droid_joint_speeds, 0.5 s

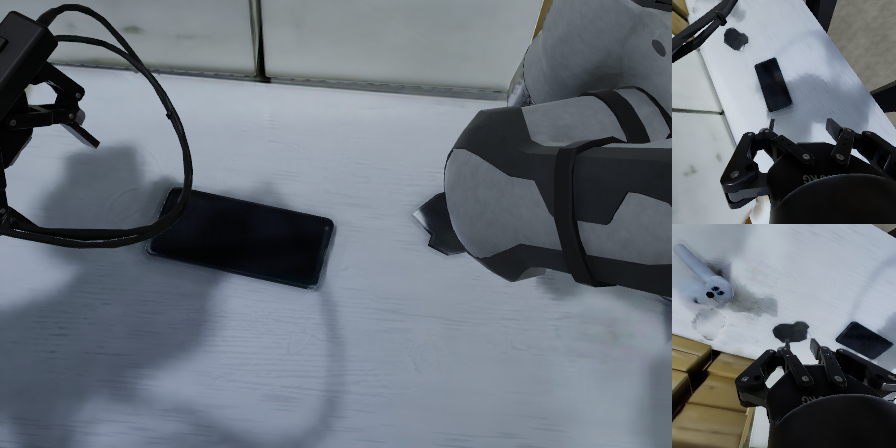R joints 8 -14 4 -161 0 153 -1, 399 -228 139, 13 1 -99, -23 97 -2, 40. L joints -8 -1 2 -146 -41 134 -29, 410 173 126, -11 -46 -88, -83 53 -18, 87. Camera 21 -26 838, 44 -6 -90, -3 -100 5

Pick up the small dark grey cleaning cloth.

[0.03, 0.40, 0.06, 0.18, -0.04, 0.08, 0.05, 0.53, 0.00, 0.43, -0.03, 0.21, -0.43, -0.08, -0.01, 0.00]
